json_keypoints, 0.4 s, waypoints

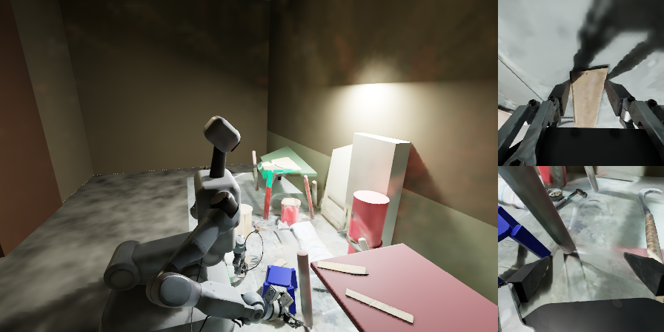R 288 -338 215, 77 19 -61, 25 -97 0, 101. L 162 185 12, 12 22 -97, -87 49 0, 48. Camera -134 -1059 1161, 26 92 -29, 96 -27 0
{"right": {"points": [195.7, -361.4, 288.4, 273.1, -279.4, 215.2, 303.0, -397.0, 215.6]}, "left": {"points": [147.3, 158.3, 128.0, 132.1, 201.4, 11.9, 191.6, 168.3, 11.8]}}

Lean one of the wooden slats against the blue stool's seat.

{"left": {"points": [152.0, 160.3, 143.9, 156.5, 191.4, 27.3, 179.5, 178.1, 27.7]}}
